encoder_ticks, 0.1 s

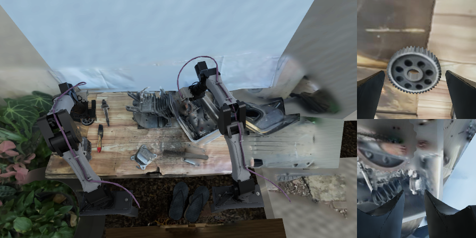R joints 14 144 136 -68 -23 -102, 527 -131 60, 12 44 -89, 85 41 32, 27. L joints 22 127 97 -43 6 17, 431 470 16, 32 3 -95, 7 -100 -1, 86. Camera -122 -17 925, 50 -2 -86, -4 -100 0
2208,3685,3594,1280,1781,887,27,2302,3488,3156,1559,2112,2245,86

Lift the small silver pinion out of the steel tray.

2210,3715,3606,1307,1788,912,27,2302,3476,3164,1552,2112,2244,87
